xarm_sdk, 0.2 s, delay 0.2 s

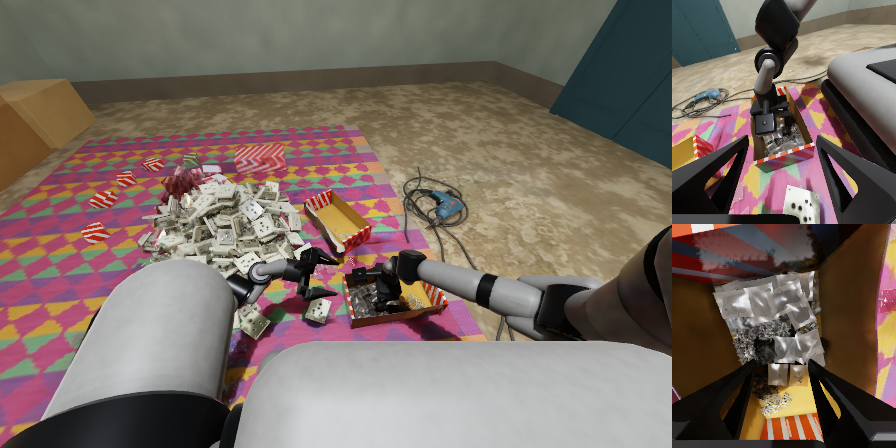R 442 -81 62, 0 14 -99, 100 1 1, 63. L 401 68 214, -1 -95 -32, -98 7 -17, 82. Base. Camera 65 59 767, 70 1 -72, 0 -100 -1
right.set_servo_cartesian([441.8, -81.0, 61.6, 179.7, -8.1, 90.8])
right.set_gripper_position(594)
left.set_servo_cartesian([400.8, 67.6, 213.9, -151.6, -68.5, -120.7])
left.set_gripper_position(774)
base.move(0.0, 0.0, 0.0)

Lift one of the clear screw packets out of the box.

right.set_servo_cartesian([441.8, -81.5, 59.5, 179.7, -8.1, 90.8])
right.set_gripper_position(607)
left.set_servo_cartesian([400.7, 70.4, 207.6, -153.2, -68.6, -118.9])
left.set_gripper_position(770)
base.move(0.0, -0.1, 0.0)
